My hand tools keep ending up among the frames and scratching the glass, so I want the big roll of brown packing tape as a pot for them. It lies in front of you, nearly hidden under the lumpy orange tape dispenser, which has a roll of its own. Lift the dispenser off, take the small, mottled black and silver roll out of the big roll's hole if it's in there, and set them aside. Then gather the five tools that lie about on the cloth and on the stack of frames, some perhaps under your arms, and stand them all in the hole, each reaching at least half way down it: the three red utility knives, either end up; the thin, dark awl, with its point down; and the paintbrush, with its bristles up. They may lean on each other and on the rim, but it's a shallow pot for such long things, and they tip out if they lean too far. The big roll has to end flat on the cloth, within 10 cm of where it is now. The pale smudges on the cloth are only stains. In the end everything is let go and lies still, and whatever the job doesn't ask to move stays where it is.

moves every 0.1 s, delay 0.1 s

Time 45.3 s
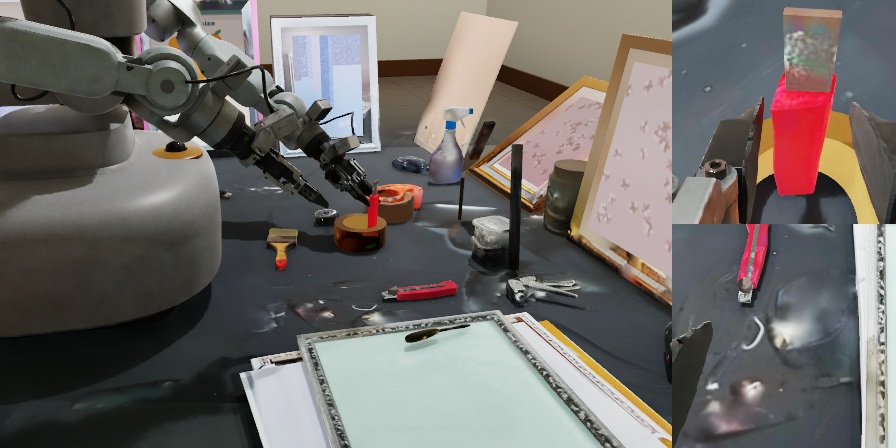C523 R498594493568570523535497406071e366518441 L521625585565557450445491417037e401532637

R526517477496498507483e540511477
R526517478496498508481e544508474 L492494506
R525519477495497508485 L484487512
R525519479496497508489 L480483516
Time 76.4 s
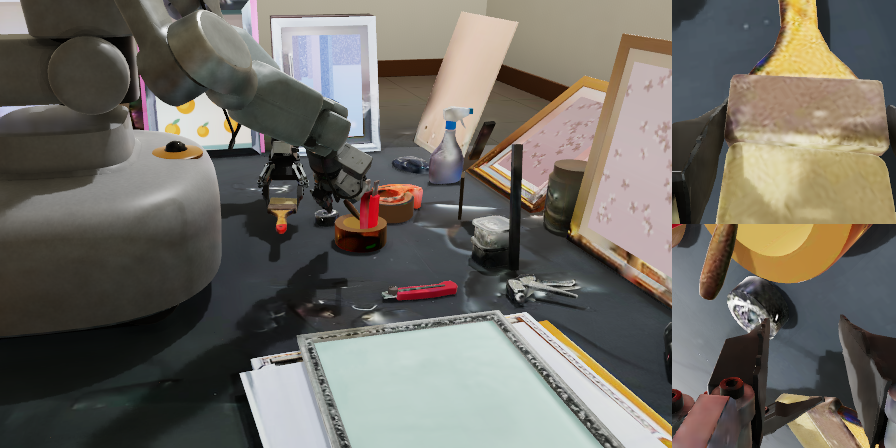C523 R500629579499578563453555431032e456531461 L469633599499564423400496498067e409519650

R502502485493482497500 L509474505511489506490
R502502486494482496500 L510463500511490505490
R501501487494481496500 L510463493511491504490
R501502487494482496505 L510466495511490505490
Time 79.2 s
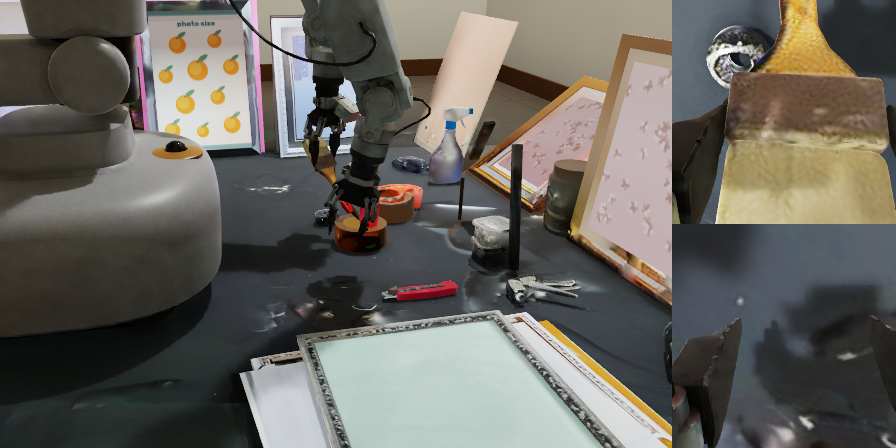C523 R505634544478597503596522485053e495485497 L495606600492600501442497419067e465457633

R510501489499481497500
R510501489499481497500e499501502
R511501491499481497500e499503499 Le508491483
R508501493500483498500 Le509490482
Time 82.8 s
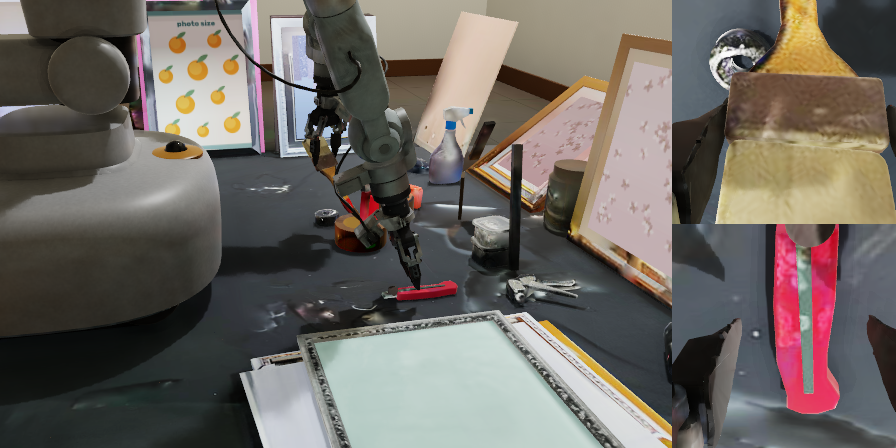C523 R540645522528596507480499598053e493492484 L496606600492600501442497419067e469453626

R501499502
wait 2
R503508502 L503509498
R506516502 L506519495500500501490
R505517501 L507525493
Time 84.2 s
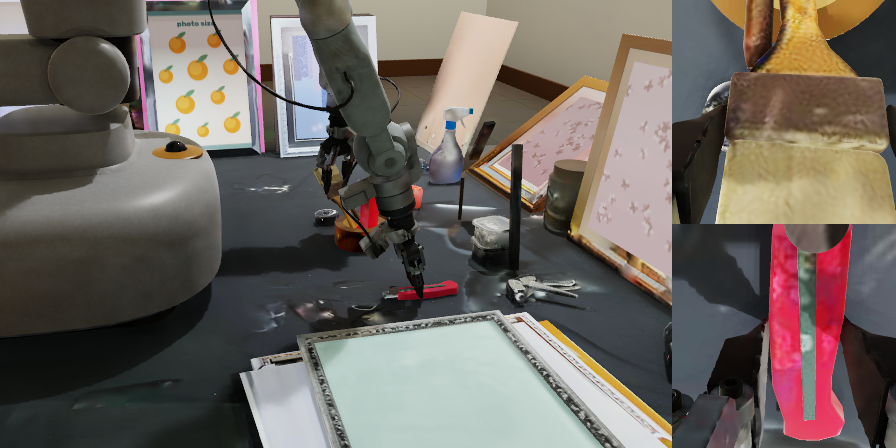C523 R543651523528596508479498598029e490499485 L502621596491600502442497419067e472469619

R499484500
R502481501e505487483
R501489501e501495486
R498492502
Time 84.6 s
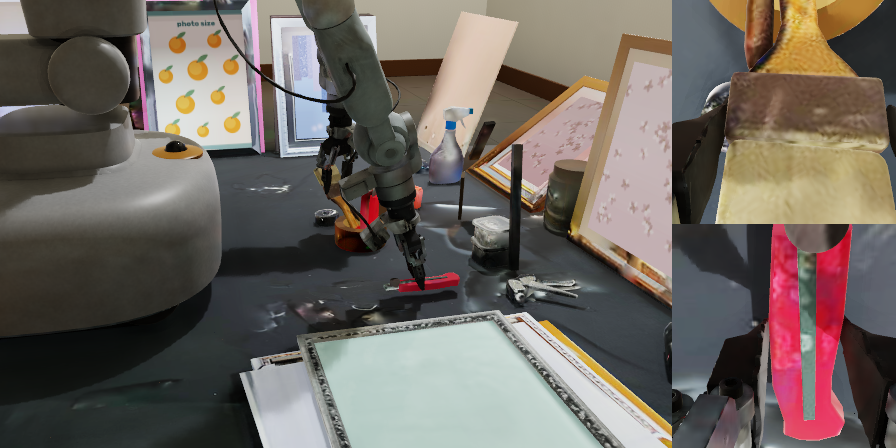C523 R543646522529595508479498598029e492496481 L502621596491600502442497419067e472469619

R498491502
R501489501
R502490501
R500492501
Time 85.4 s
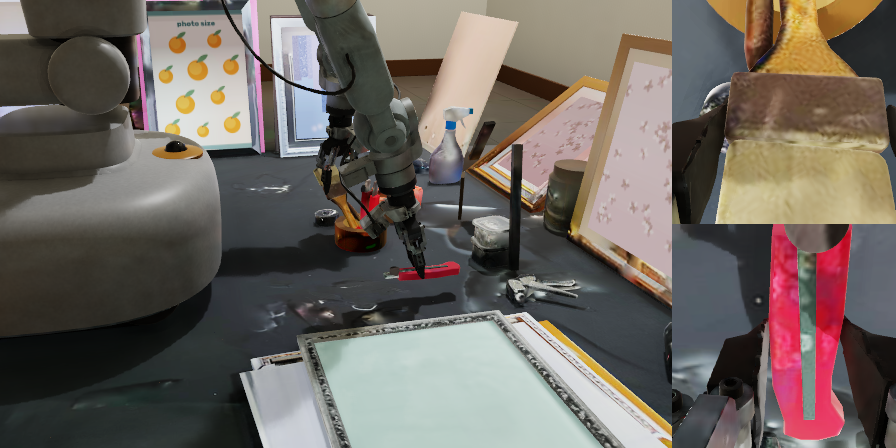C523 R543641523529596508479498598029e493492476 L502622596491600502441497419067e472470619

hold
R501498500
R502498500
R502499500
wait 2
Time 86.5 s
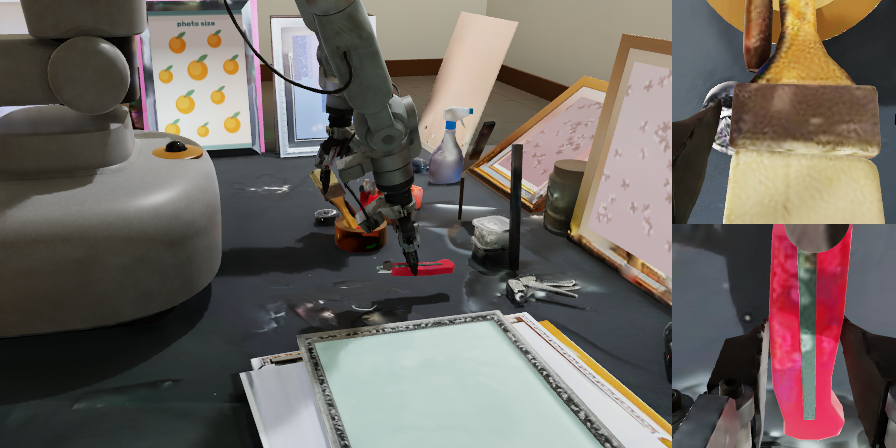C523 R538639524523596515492486599029e492491470 L502622596491600502441497419078e472468619

R478494508511512508490 L501485499
R478495508511512507490 L503470499
R485497506508507505490 L506472498
R484498504507507505490 L501473501
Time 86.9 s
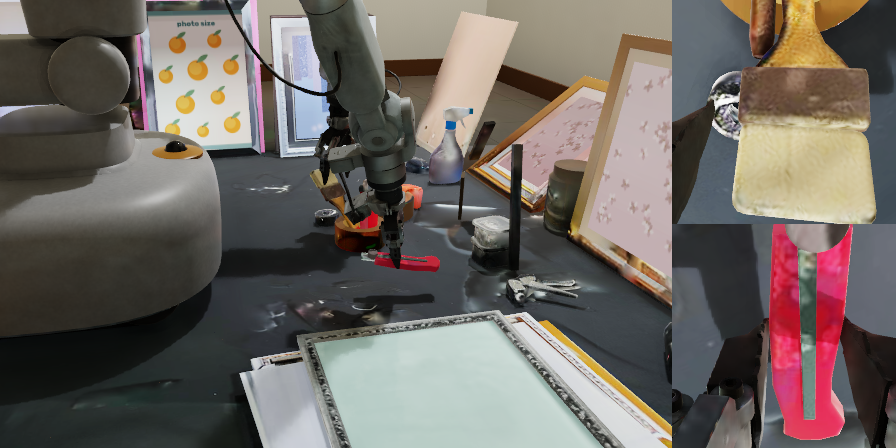C523 R531637526518595526508473596029e490491461 L503613596491600502441497419080e471462621

R484496506509509506490 L496469504
R485497505508508505490 L500470504
R485497505507508505490 L493475511
R484495508509509506490 L487477519
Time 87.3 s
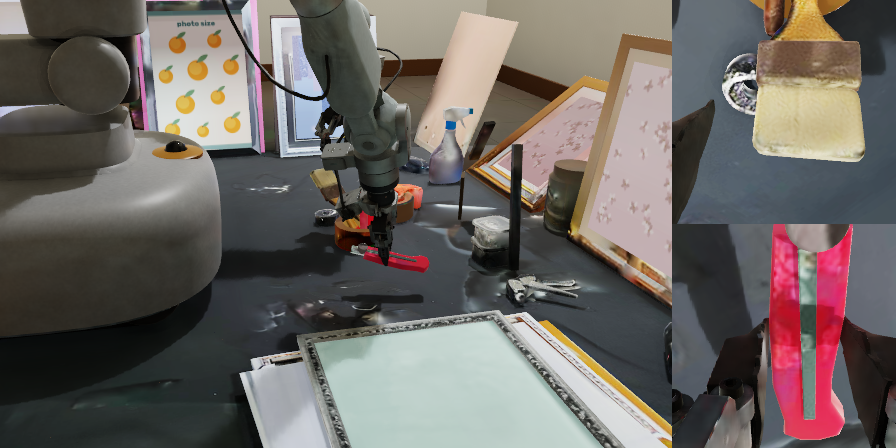C523 R526635528515593533520464591029e488491456 L502604598491600502441497419080e470454624

R485496507508508506490 L488480522
R486497505507508506490 L486490522
R486496508509508506490 L482498527e494487508
R486496507508508505490e489507485 L482502529e495490505
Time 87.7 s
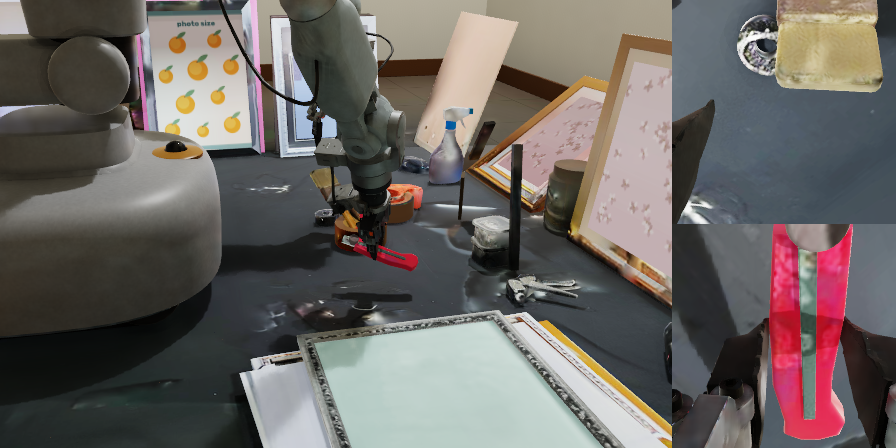C523 R522633531512590542534456583029e485493451 L497598607491600502441497419080e466446631

R486497506507508505490e488508485 L484504528
R486496509509509506490 L484506529
R488496508508508505490 L484506528
R487496508509509506490 L491503515
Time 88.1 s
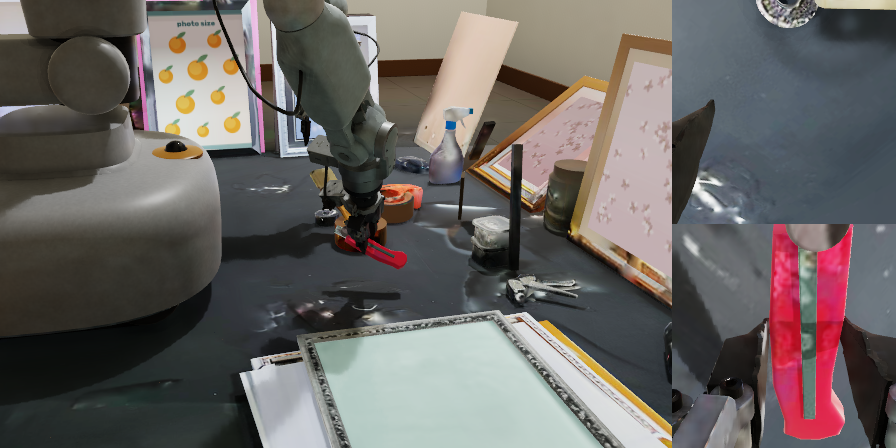C523 R517631533512585551548450572029e480496445 L489600620491600503441497419080e464445634

R485494512511512508490 L497501503e503496493
R484494511512513508490 Le505496490
R485494512512512508490
R486494513512512508490
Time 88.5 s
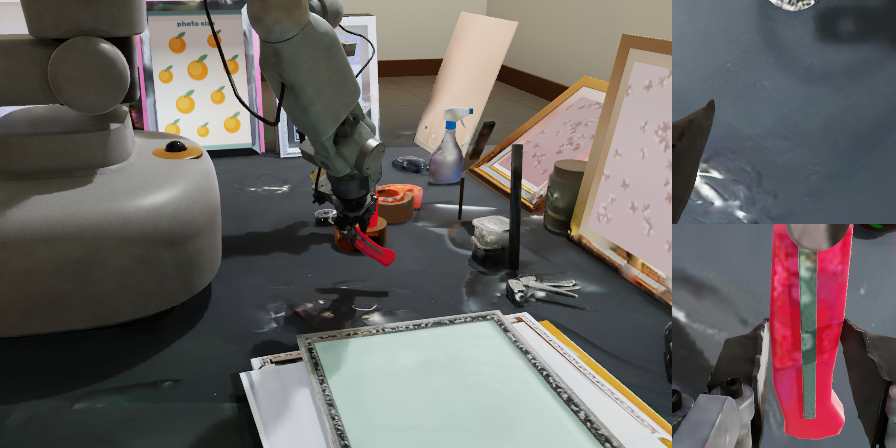C523 R512629538513577563565446553029e476499441 L488601621491600502441497419080e464444634

R488494514512512508490
R488494515512512508490
R490494515512513508490
R491494515512513508490
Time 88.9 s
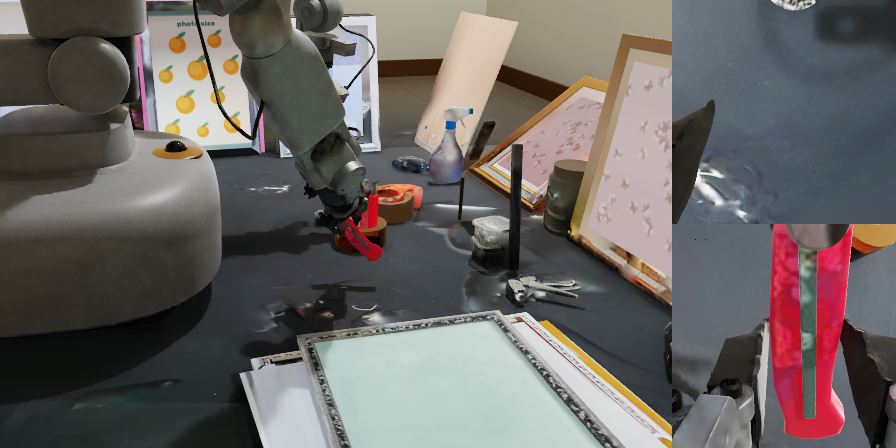C523 R509626544518567572579446530029e471503439 L488600621491600502441497419080e464444633

R491494516512512508490 Le503498494
R492494517512512508490 Le503498494
R494494518512512508490
R495495518512512508490
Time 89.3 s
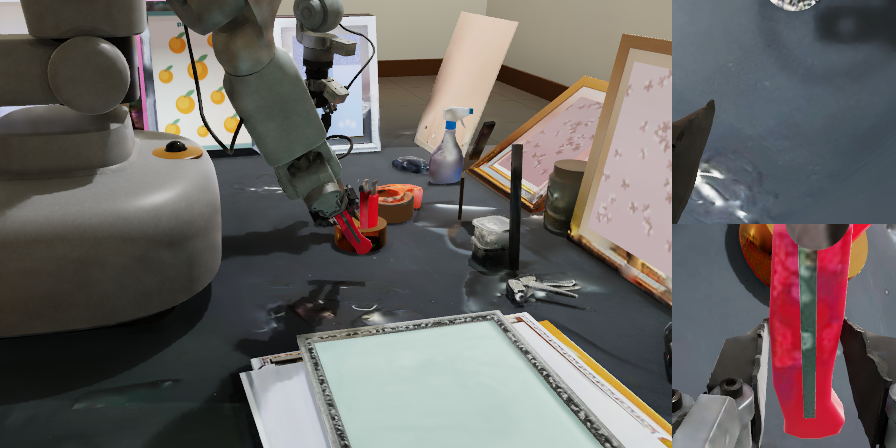C523 R506623551524556579588453506029e466509439 L488600621491600502441497419080e464444632

R496495518511513508490e484519502
R497495519511513508490e483520504
R497494520512513508490
R498493521512512508490
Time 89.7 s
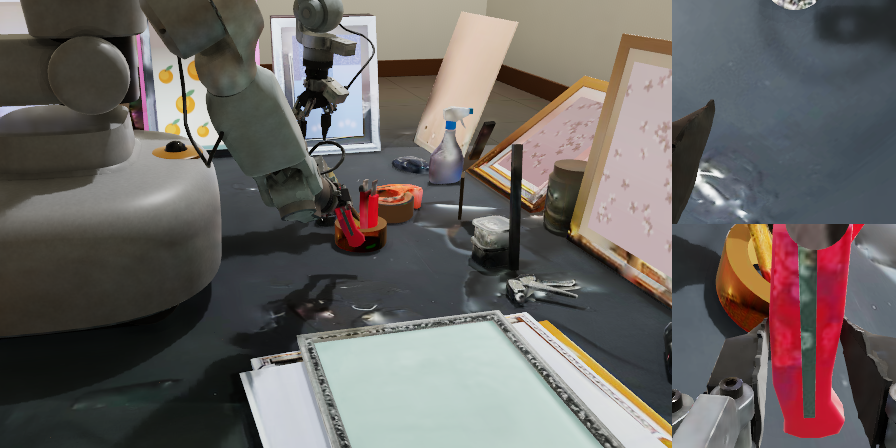C523 R506620557532547582591462486029e462515440 L488600621491600502441497419080e464444632

R498495519512512508490
R500494520512513508490
R499495521512513508490
R500494522512512508490
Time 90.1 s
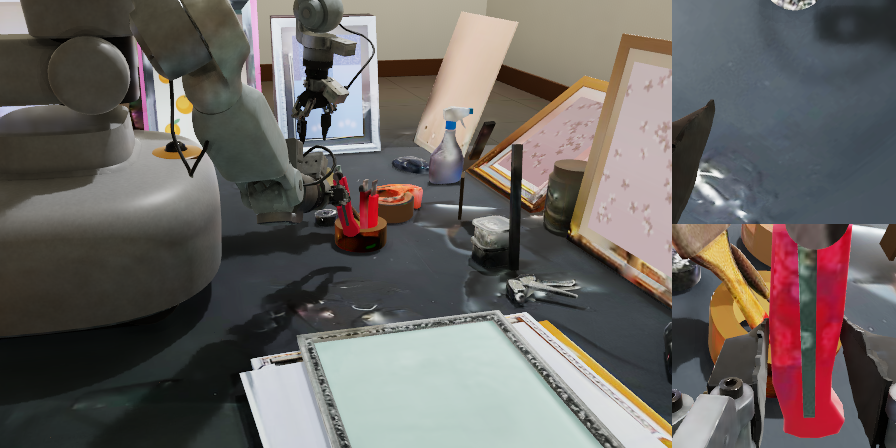C523 R506617567544536582590479461029e456523445 L488600621491600502441497419080e465443632

R500495521512512508490
R503496522512513508490e480522518
R503497523511512507490e479522520
R502498516507508505490
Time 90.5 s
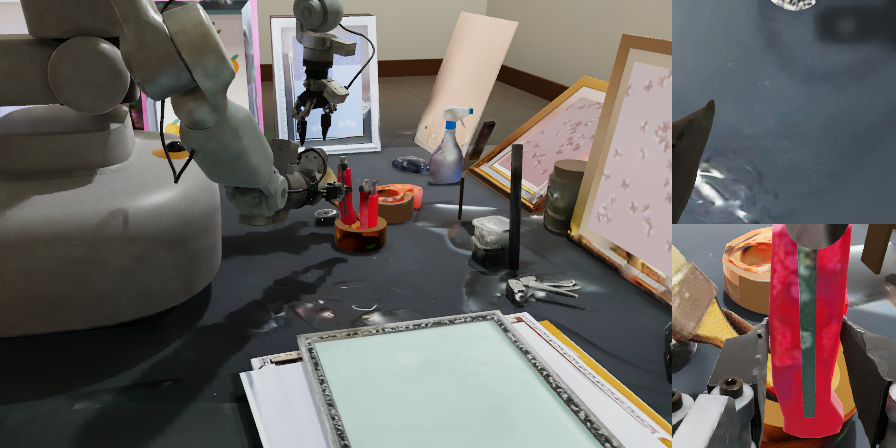C523 R507615576555528579583497444029e451529451 L488600621491600502441497419080e465443632

R505502511502503502490
R508505509
R507504510501501500490
R506503508e493507509
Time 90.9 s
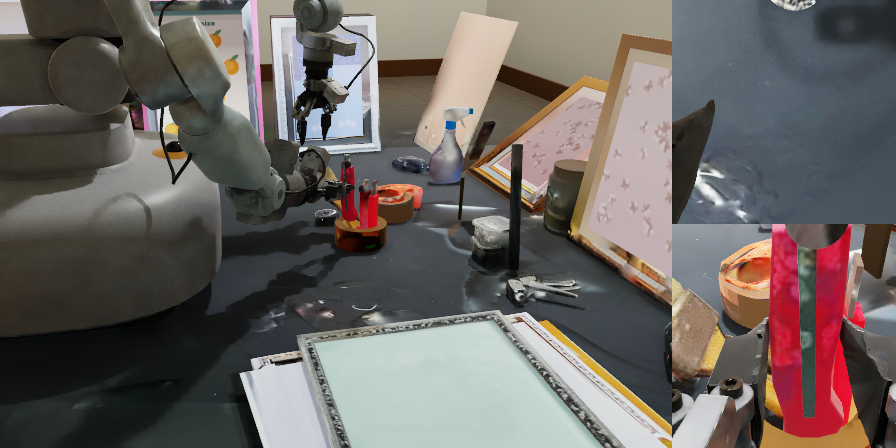C523 R510615580557527578581499441029e449533456 L488600621491600502441497419080e465443632

R505503506e492507507
R504503505
R504503506500501501490
R503503507
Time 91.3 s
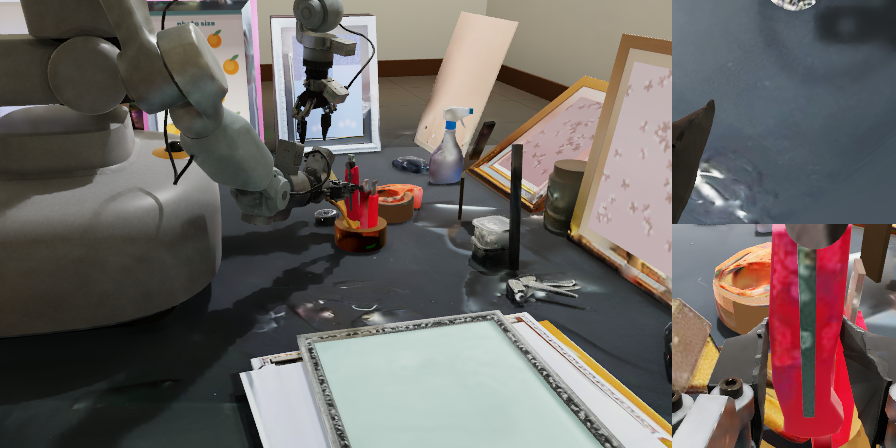C523 R511617583557527578581500441029e447535459 L488600621491600502441497419080e465443632

R503501506
R502501503
R501500501
hold
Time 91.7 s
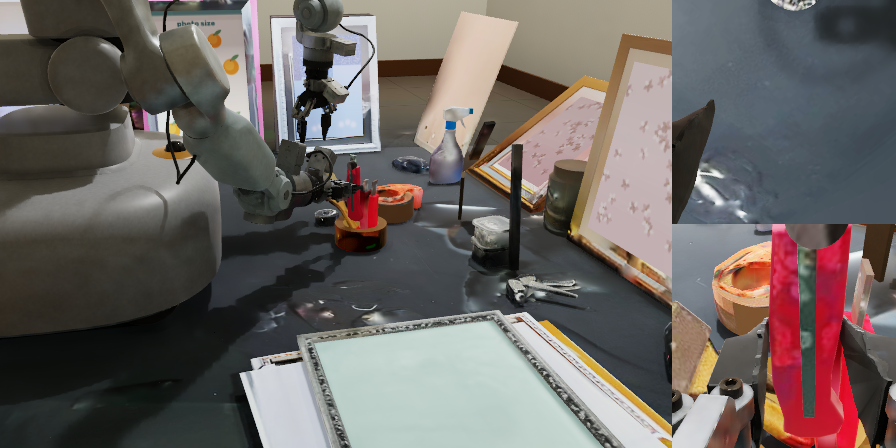C523 R512617584557527577580500441029e447535461 L488600621491600502441497419080e465443632

Re496502500
Re495502500
hold
R498500502
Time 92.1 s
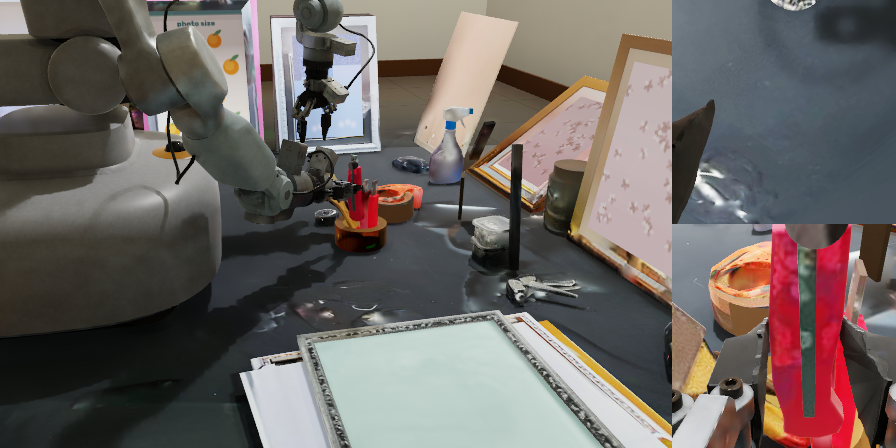C523 R513617584558527577580500440029e447536461 L488600621491600502441497419080e465443632

hold
hold
hold
hold
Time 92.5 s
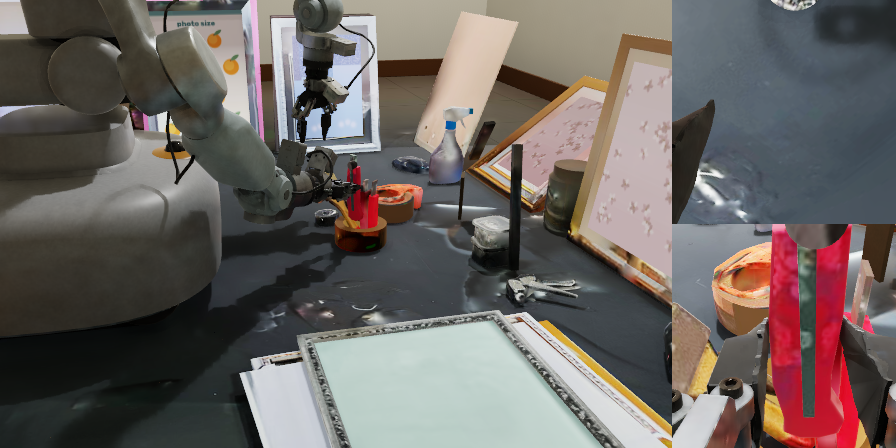C523 R512617584557527577580500440029e446536461 L488600621491600502441497419080e465443632

hold
R500509499
R501518499501500500490
R501524497
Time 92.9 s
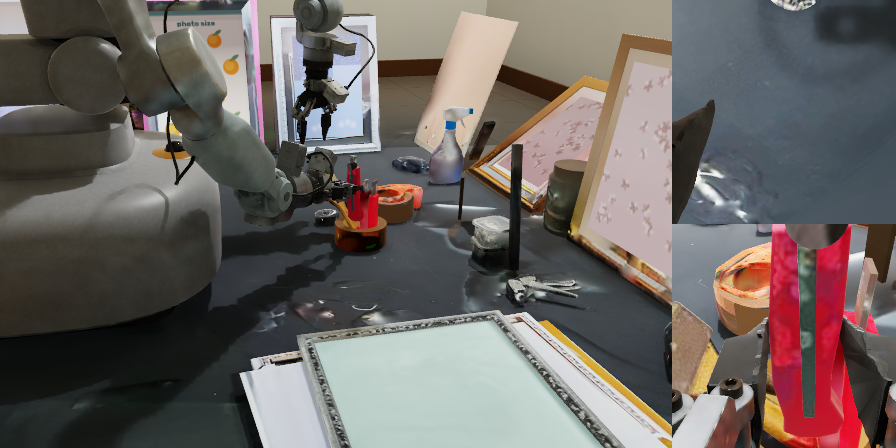C523 R512618585557526578581501441029e446537463 L488600621491600502441497419080e465443632

R503524495
R503521496
R503518497e490507515
R502514497e490506512
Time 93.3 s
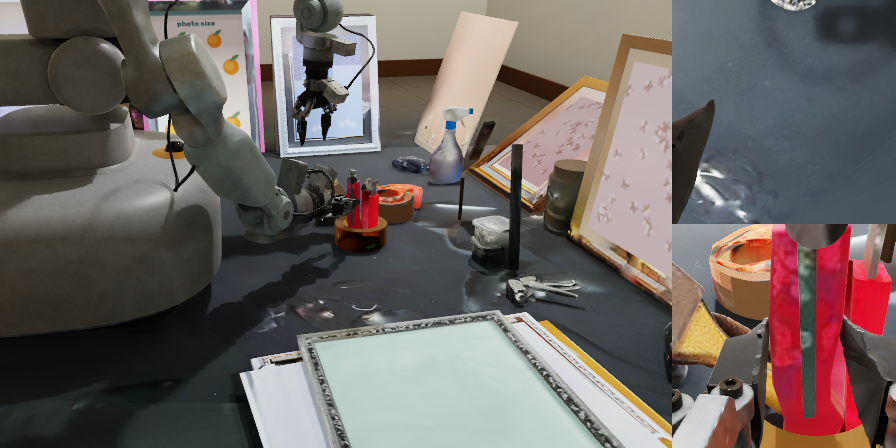C523 R512627585556526578581501441029e444539470 L488600621491600502441497419080e465443632

R503511495
R502509497
R502509498
R502509499
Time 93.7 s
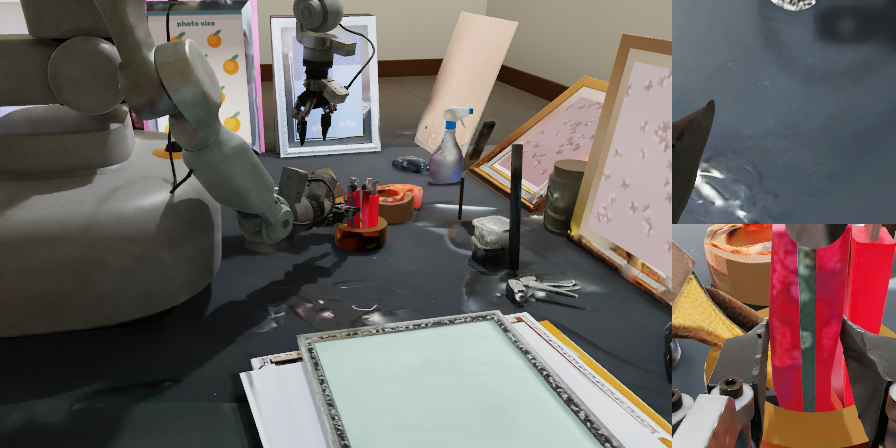C523 R512630584557526578581501441029e442541474 L488600621491600502441497419080e465443632

R502508498
R502505498e499501506 Le500500501
R502504498
R502503498
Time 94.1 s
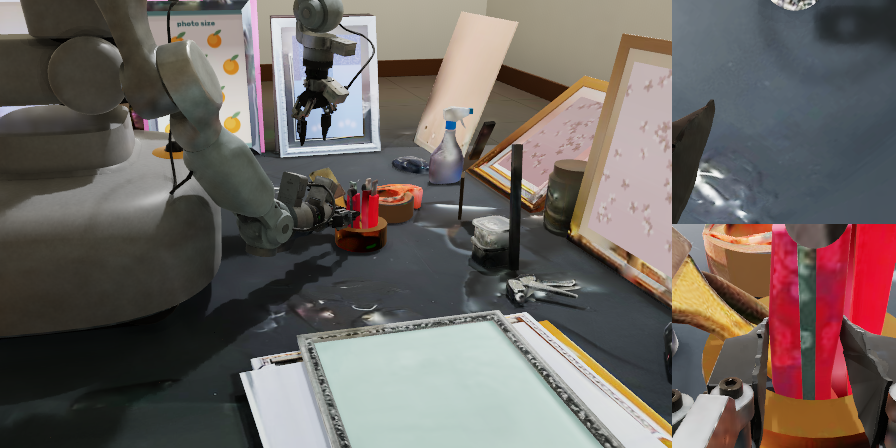C523 R513632584557526578581501441029e442541477 L488600621491600502441497419080e465443632

R501503498
R501503498
R501503498
R501503497
R501503497
R501503497
R501502497
R501502497
R501502497
R501502498
R501502498
R500502498
R500501499
Re502499500 Le500500501
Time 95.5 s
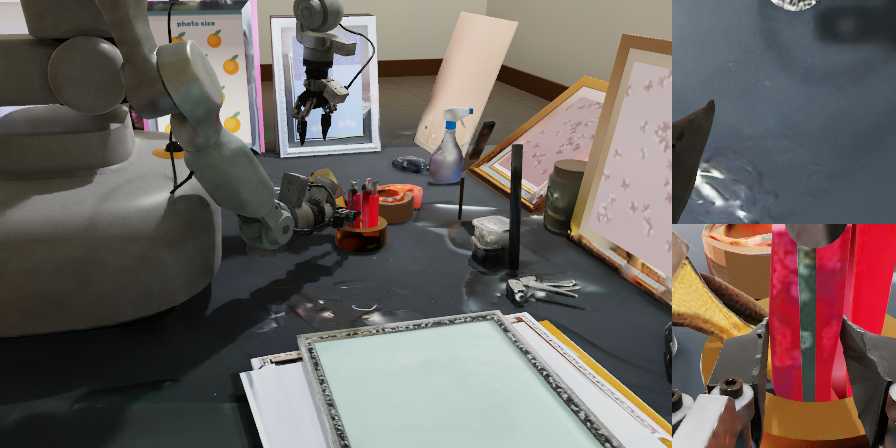C523 R513632585557526578581501441029e442541478 L488600621491600502441497419080e465443632

R500501500
R499501500500499500516
R499501499500499500516
R499500499500500500514
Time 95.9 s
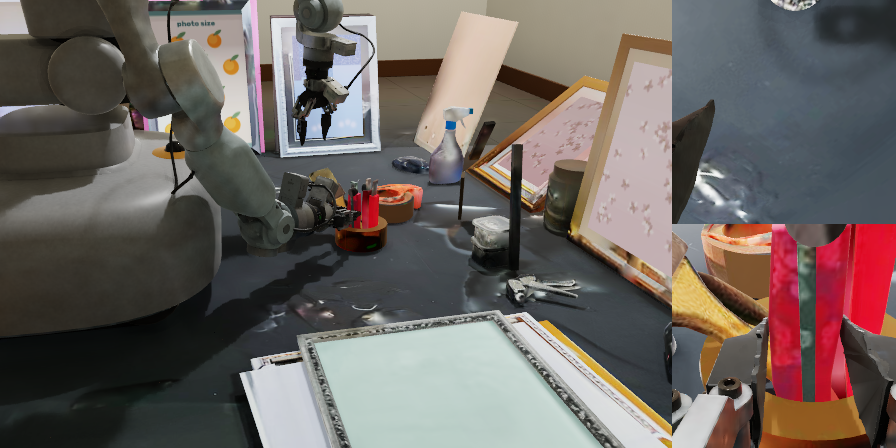C523 R513633584557526578581501441034e442541478 L488600621491600502441497419080e464444632

R499496503501500499506
R498496505
R499498503
hold
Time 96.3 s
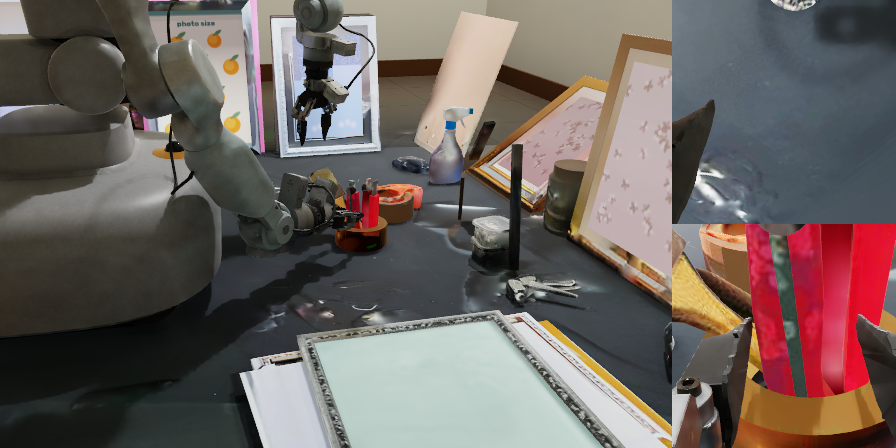C523 R513633584557526578580501441044e442541476 L488600621491600502441497419080e464444632

R495493492494500504500
R489487485488500509500
R486471483489499509500
R483461489491498508500
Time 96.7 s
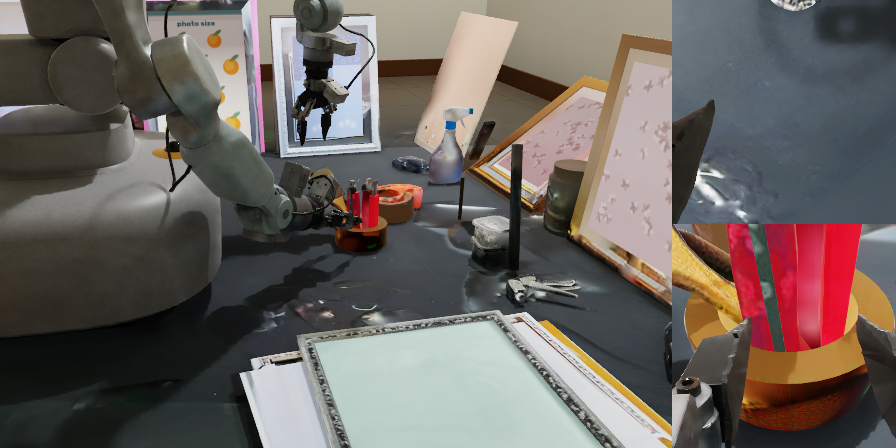C523 R510631576554544572580499440044e444536460 L488600621491600502441497419080e464444632

R486457486492499507500
R490455483492499507500
R494469493496499504500
R500481503
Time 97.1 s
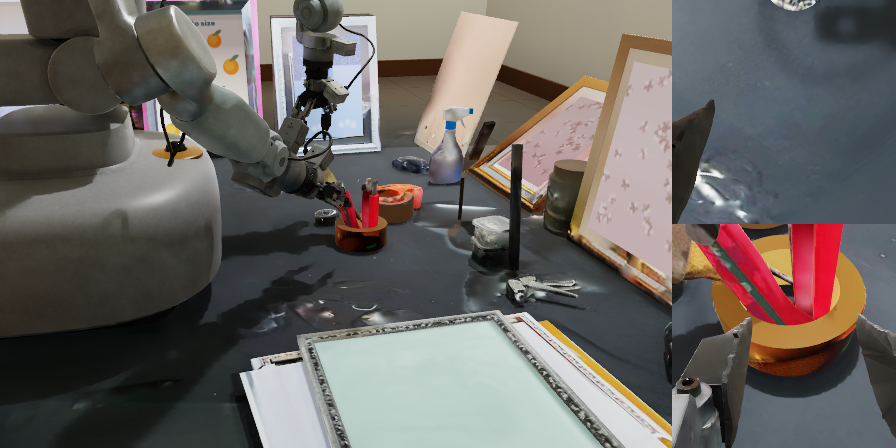C523 R506620569549557566580499441044e446529445 L488600621491600502441497419080e464444632

R498496504
R500500501
hold
hold
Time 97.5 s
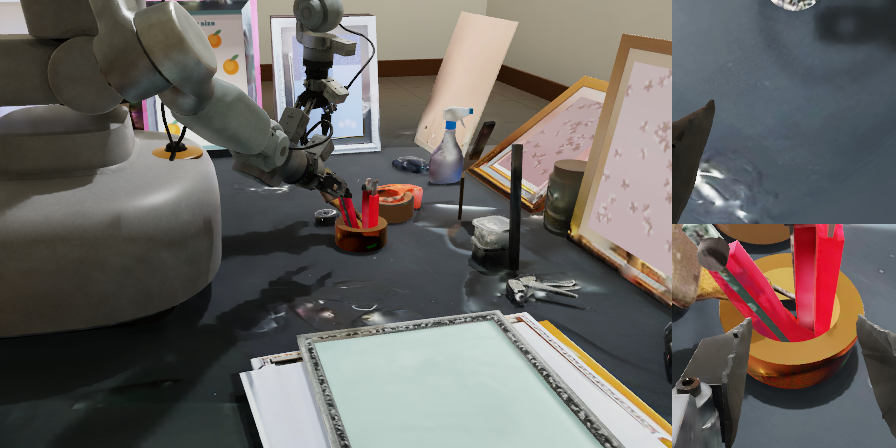C523 R506617570549556567581500441044e447528443 L488600621491600502441497419080e464444632

hold
hold
hold
hold
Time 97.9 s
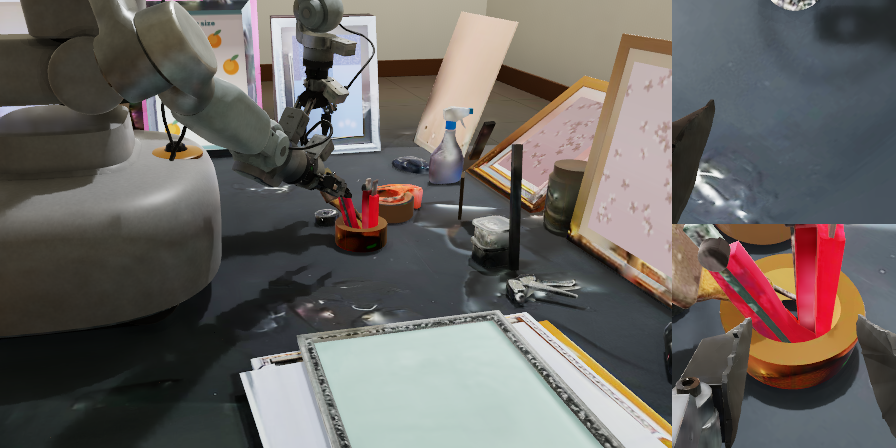C523 R506617570549556567581500441044e447528443 L488600621491600502441497419080e464444632

hold
hold
hold
hold
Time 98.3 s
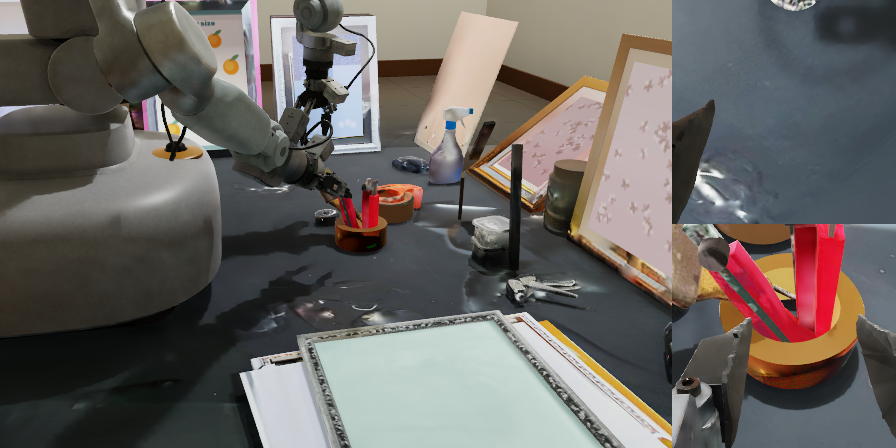C523 R506617570549556567581500441044e447528444 L488600621491600502441497419080e464444632

hold
hold
hold
hold
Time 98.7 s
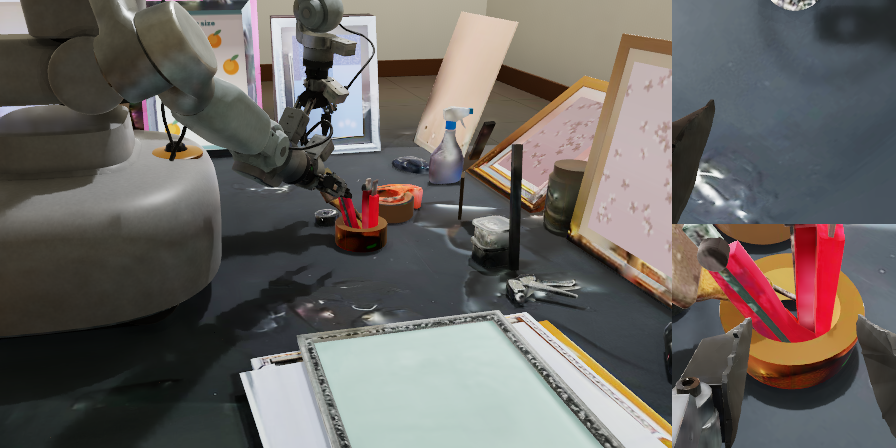C523 R506617570549556567581500441044e447528444 L488600621491600502441497419080e464444632

done
